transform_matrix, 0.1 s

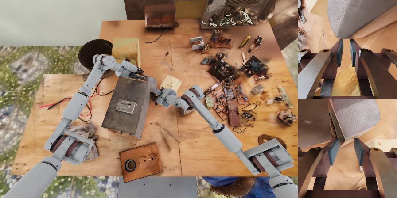R 632 16 76, 49 27 -83, 77 -59 26, 31. L 739 93 87, 22 -55 -80, -53 63 -57, 14. Camera 309 42 814, 37 2 -93, 1 -100 -2
right matrix: 0.419 0.767 0.487 0.632 0.760 -0.589 0.274 0.016 0.497 0.255 -0.829 0.076; gripper: 0.031
left matrix: -0.820 -0.528 0.223 0.739 -0.553 0.626 -0.551 0.093 0.151 -0.574 -0.805 0.087; gripper: 0.014

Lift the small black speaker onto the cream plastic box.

right matrix: 0.415 0.759 0.502 0.634 0.748 -0.599 0.287 0.017 0.518 0.256 -0.816 0.079; gripper: 0.030
left matrix: -0.824 -0.530 0.201 0.736 -0.540 0.625 -0.563 0.090 0.173 -0.572 -0.802 0.086; gripper: 0.013
